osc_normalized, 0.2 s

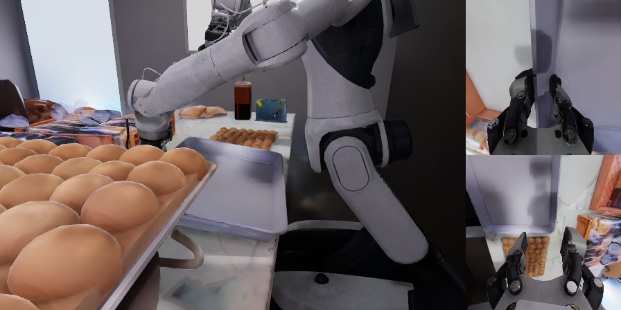R 387 113 356, 20 29 -94, 96 11 24, 60. L 480 392 77, 22 -22 -95, -97 -11 -20, 20. Camera 82 1100 399, 21 -93 -31, -98 -22 0

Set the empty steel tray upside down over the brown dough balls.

[0.000, 0.000, 0.000, 0.000, 0.000, 0.000, 0.01, -0.087, -0.014, 0.251, -0.002, -0.013, -0.009, 1.00]
